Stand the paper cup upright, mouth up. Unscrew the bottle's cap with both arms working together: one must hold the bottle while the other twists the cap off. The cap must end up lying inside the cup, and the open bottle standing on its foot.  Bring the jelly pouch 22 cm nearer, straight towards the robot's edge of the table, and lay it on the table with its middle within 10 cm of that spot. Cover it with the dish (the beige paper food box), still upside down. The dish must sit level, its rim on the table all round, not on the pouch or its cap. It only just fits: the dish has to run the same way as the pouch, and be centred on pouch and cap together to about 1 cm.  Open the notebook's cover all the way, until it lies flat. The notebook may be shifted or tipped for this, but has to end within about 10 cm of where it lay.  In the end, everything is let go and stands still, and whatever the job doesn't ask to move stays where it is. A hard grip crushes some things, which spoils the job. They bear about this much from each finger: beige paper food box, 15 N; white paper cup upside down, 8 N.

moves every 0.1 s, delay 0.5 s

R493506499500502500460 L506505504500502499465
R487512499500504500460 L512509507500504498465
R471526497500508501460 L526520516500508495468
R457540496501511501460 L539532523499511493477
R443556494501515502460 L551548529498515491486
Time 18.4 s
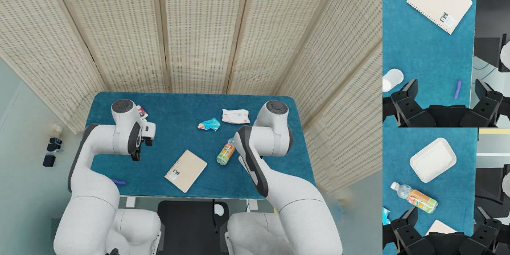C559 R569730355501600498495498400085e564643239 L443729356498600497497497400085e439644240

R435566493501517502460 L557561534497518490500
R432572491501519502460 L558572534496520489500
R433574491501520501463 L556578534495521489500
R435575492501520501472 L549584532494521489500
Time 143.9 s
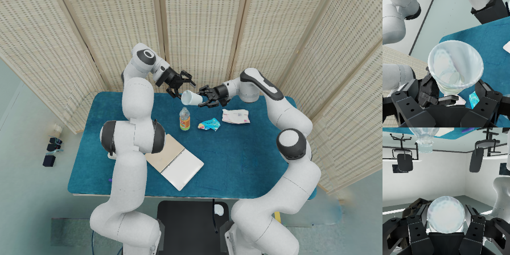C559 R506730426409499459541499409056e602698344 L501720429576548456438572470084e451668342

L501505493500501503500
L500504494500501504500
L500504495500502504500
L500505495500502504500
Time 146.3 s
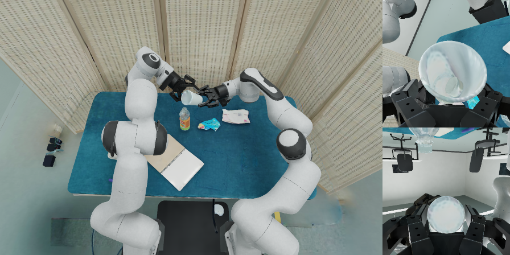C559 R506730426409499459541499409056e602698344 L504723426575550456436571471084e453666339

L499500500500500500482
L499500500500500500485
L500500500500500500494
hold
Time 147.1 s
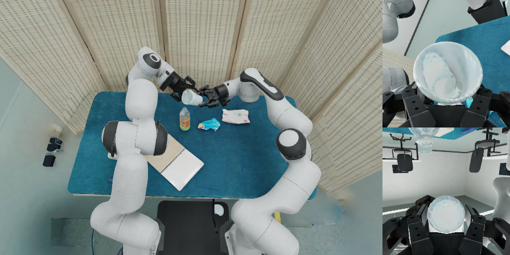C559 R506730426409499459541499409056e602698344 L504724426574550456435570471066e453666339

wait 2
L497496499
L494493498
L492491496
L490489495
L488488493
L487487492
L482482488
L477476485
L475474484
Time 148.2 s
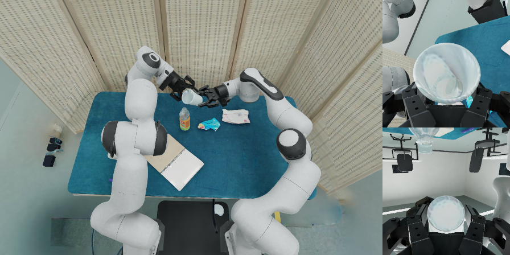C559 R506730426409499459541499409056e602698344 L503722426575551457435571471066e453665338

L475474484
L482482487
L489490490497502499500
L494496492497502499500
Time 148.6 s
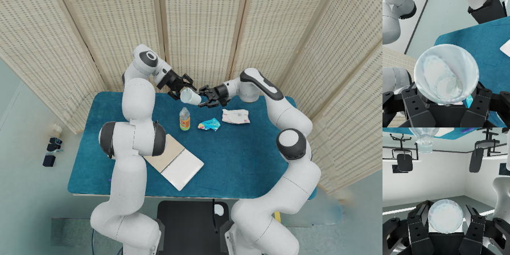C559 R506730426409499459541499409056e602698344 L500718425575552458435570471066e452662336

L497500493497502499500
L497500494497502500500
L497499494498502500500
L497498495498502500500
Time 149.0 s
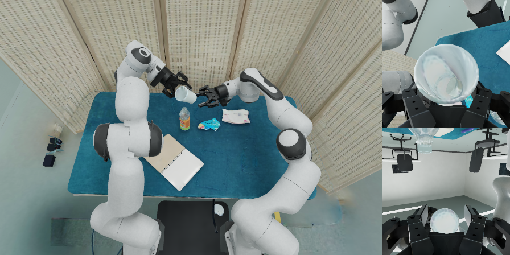C559 R506730426409499459541499409056e602698344 L494712423575552459435571471066e450659334

L497498495498502500500
L498498495498502500500
L497498495498502500500
L497498495498502500500
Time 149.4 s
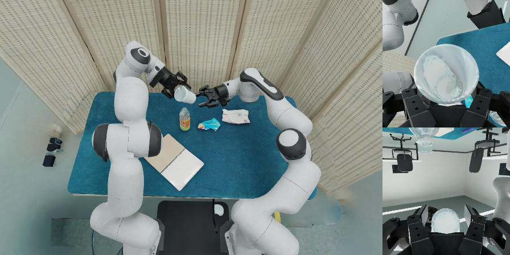C559 R506730426409499459541499409056e602698344 L494712422575551458435571471066e449659334

L498498495498502500500
L498498495498502500500
L498498495498502500500
L498498495498502500500
L498498495498502500500
L498498496
L498498497
L498498499
L498498500
L498498500
L498498500
L498498500
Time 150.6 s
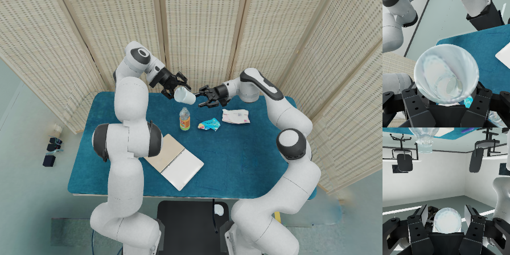C559 R506730426409499459541499409056e602698344 L494712421574551457435570471066e449659334

L498498500
L498498500
L499498501
hold
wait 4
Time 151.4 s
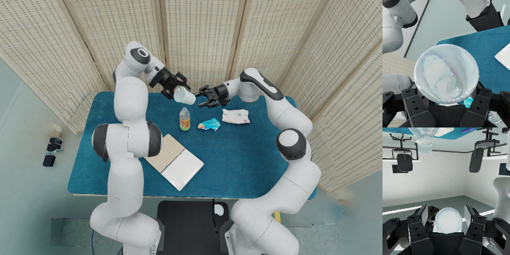C559 R505730426409499459541499409056e602698344 L493712421574551456435570471066e449659334

hold
hold
hold
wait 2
L500502501
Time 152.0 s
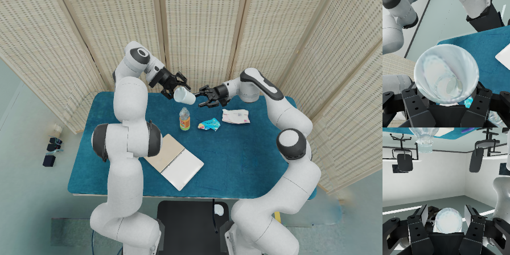C559 R506730426409499459541499409056e602698344 L493712421574550456435570471066e449659334

L500502501
L500502501
hold
hold
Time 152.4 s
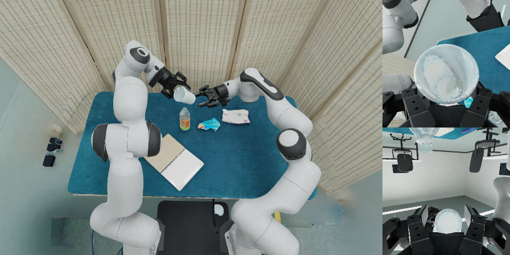C559 R506730426409499459541499409056e602698344 L493712421574551456435570471066e449659334

hold
hold
hold
hold
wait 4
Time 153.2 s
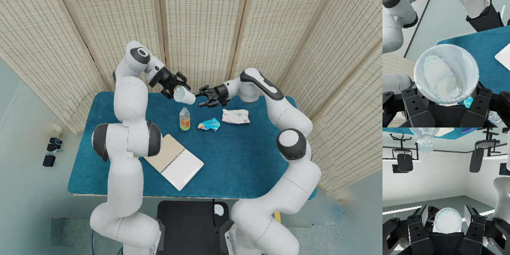C559 R506730426409499459541499409056e602698344 L493712421574551456435570471066e449659334

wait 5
R508500504500500500529 L496505501499498501500
R516500507500500500529 L492510502498495502500
R534500516500500500527 L483521505496490506500
R550501522500500500518 L475531507495485509500
R561502526500499500510 L466545510493478512500
R564504527 L460553510491473514500
R551506522498497498500 L455560509488469515500
R535508517498497498500 L454562507487468516500
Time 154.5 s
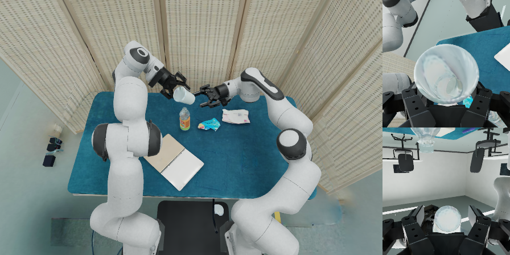C559 R508730428408499460540500408076e602699344 L491713422574551457434568468066e448659334

R516509510498496497500 L454562505485467515500
R504509504499496497500 L455563505484467514500
R499508501499496496500 L456565505483467513500
R499507498499496496500 L457567507482466512500
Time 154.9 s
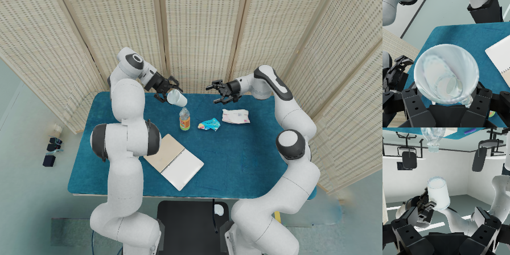C559 R527728435407498462538502407085e602703345 L480728427575558468435556448066e447659335

R501505497499496496500 L459570508481466510500
R502505496499496496500 L461571510480466508500
R503506496499496496500 L467569509481468506500
R503506496499496496500 L471567508482470505500
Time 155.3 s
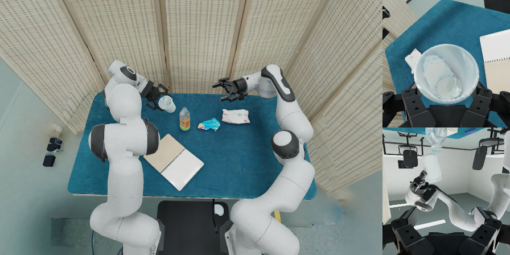C559 R531729438407496462537502407085e600708347 L467744430574564480447539425066e447660335

R502506496499497496500 L479557507486475504500
R502506496499497496500 L485549507489479503500
R502506495499497496500 L492536506494486502500
R502506495499497496500 L496528506497491502500
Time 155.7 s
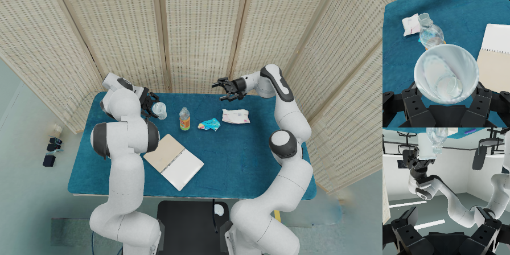C559 R530729439408496462538502408085e599709348 L453767433572569491474514404066e446665340

R502506495499497496500 L498519506499494502500
R502506495499497496500 L498515507500495502500
R502506495499497496500 L498512507501496502500
R501505496499497496500 L497512507501496502500
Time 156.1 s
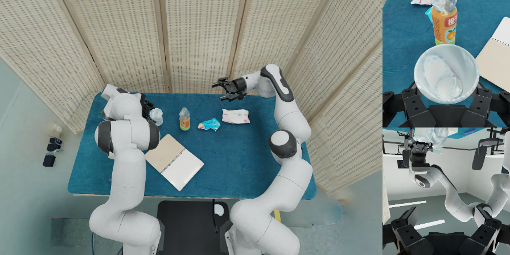C559 R530729439408496462538502408085e598710348 L448783434571570495493500400066e445672345

R501503498499498497500 L497513506501497502500
L497514506501497502500
L497514505502497502500
L497514504502497502500
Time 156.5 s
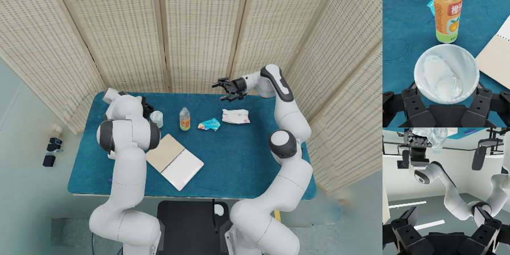C559 R530729438408497461539501408085e598710348 L448787434571570495495498400066e445675347

L497511504502497501500
L496508504502497501500
L496505505503497502500
L496504505503498502500
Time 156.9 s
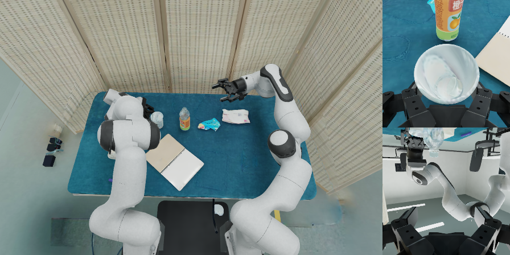C559 R531730438408499460540500408085e598710349 L448790434571570495496498400066e445676348

L497504505503498502500
L497504504503498502500
L497504504503498502500
L497504504503498502500
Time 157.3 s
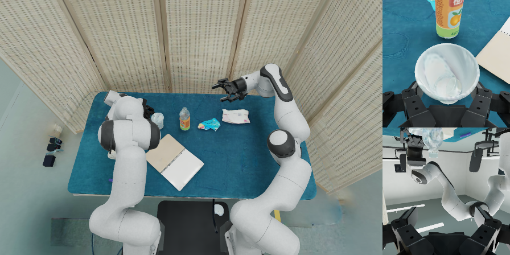C559 R531730438409499460540499409085e597710349 L448792433572570495497497400066e445677348

L497504504502498502500
L497504504502498502500
L498503502
L498503502
L498503502
L498503502
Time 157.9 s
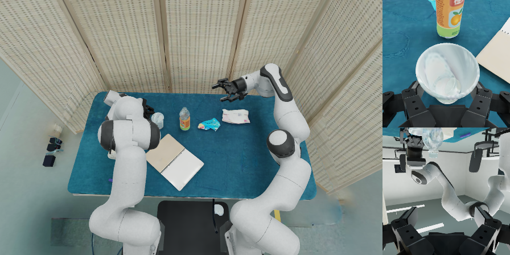C559 R531730438409499460540499409085e597710349 L448792434571570496497498400066e444677348

L498503502
L498503502
L499502501
L499502499
L500501498
L500501498
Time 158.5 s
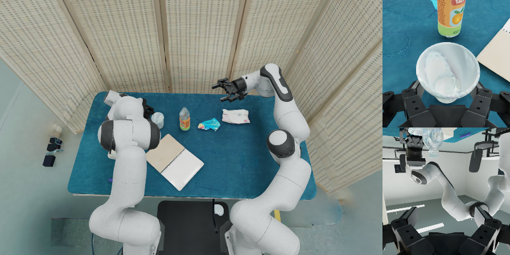C559 R531730438409499460540499409085e597710349 L448792434571571497497498400066e445677348

L500500498
L500500498
L500500498
L500500498
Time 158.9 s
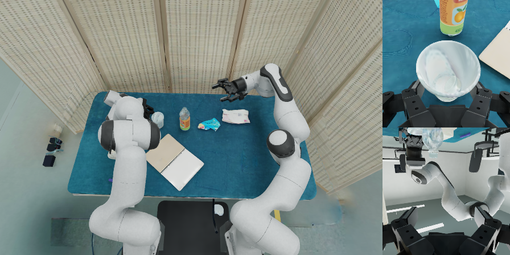C559 R531730438409499460540499409085e597710349 L447792435570571498498499400066e445677348

L500500498
L500500497
L500500497
L500500498
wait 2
L501498499
L501498499
L501498499
L501498499
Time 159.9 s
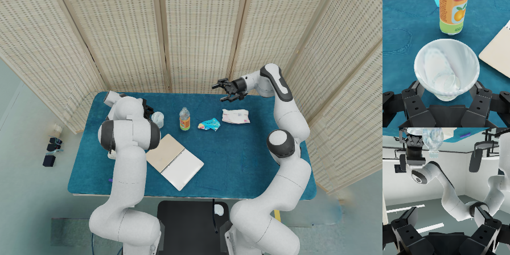C559 R531730438409499460540499409085e597710349 L447793435570571498498499400066e445677348

hold
hold
hold
hold
L500498499
L500498499
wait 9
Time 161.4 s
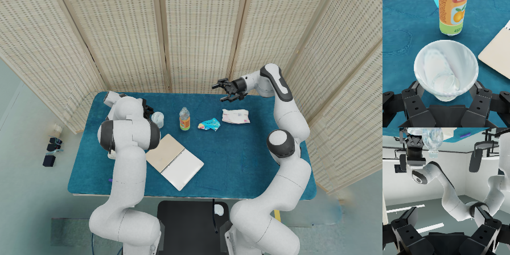C559 R531730438409499460540499409085e597710349 L447792435570571498499499400066e445677348

hold
hold
hold
hold
L500501500500500500518
L500501500500500500518
L500501500500500500516
L500500500500500500507
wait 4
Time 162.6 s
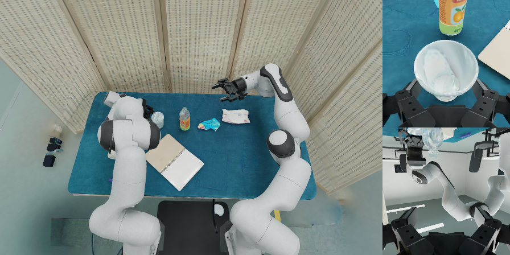C559 R531730438409499460540499409085e597710349 L447792435570571498499499400085e444677348

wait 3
L495498500
L490496500
L484493500
L480491500
L477488500
L476487499
L473476498
L470465498499503499500
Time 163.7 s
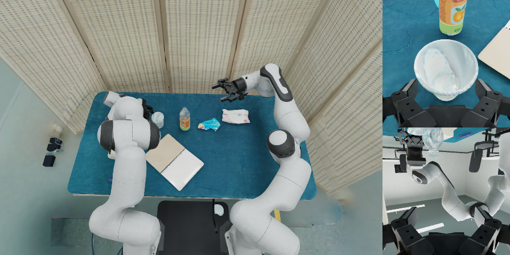C559 R531730438409499460540499409085e597710349 L446792435570571499499499400085e444676348

L468456498498503499500
L466450498498503499500
L472457498497502499500
L479466497496501499500
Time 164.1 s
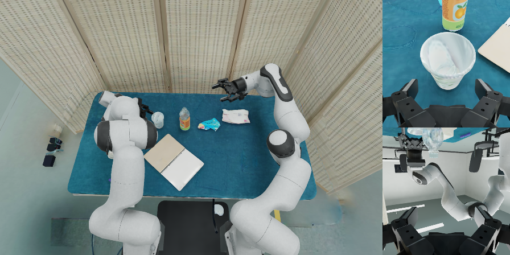C559 R531730438409499460540499409085e597710349 L440790435570572501501501400085e441675347

L489480497496501499500
L496491496495502499500
L500497496495502499500
L500499496495502499500
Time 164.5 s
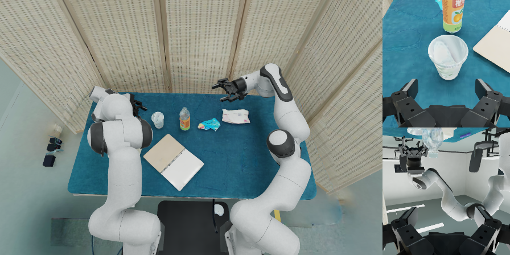C559 R531730438409499459541499409085e597710349 L431779436570572502500503400085e438672345

L499499497495502500500
L499499497495502500500
L499499498495502500500
L499499498495501500500
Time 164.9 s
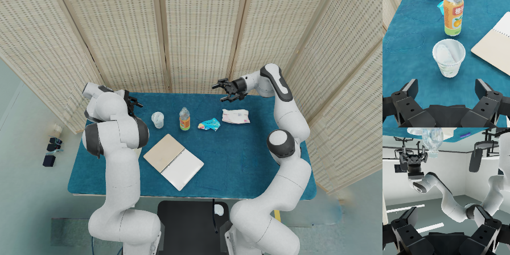C559 R531730438409499460540499409085e597710349 L428773436570571502500504400085e436669343

L499499498495501500500
L499499498495501500500
L499499498496502500500
L499499498496502500500
L499499499496501500500
L499499499496501500500
L499500499497501500500
L499500499497501500500
L499500499497501500500
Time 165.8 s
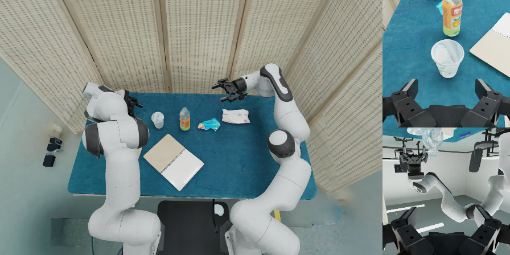C559 R531730438409499459541499409085e597710349 L428773435570571501499502400085e436669343

L499500499497501500500
L499500499497501500500
L499500499497501500500
hold
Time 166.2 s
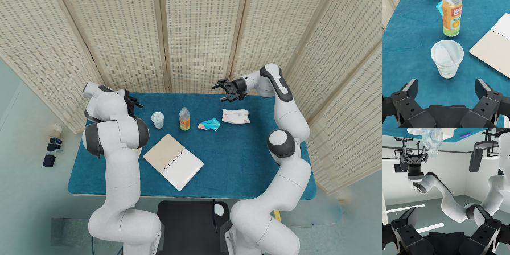C559 R531730438409499459541499409085e597710349 L428772435570571501500502400085e436669343

L498501501
L497502501
L497502501
L498502500
L498501500
hold
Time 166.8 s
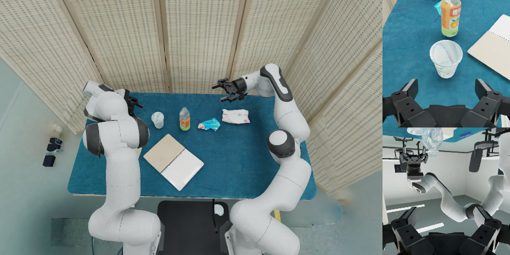C559 R531730438409499459541499409085e597710349 L428772435570571499499499400085e435670344

done
